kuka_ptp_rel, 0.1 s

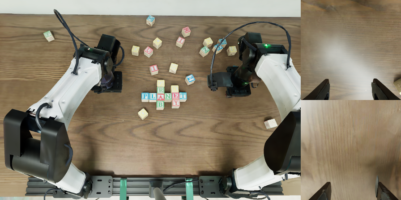R joints -3 104 80 -65 -1 -94, 334 -265 109, 0 0 -100, 100 1 0, 45. L joints -15 103 78 -59 -2 -16, 341 167 105, 10 2 -100, 2 -100 -1, 45. Camera 62 34 787, 32 -2 -95, 0 -100 2

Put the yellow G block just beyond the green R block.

R: GRIP(45.8)
L: PTP_REL {A1 0.56, A2 0.17, A3 0.41, A4 -0.99, A5 0.12, A6 0.62}
L: GRIP(45.9)
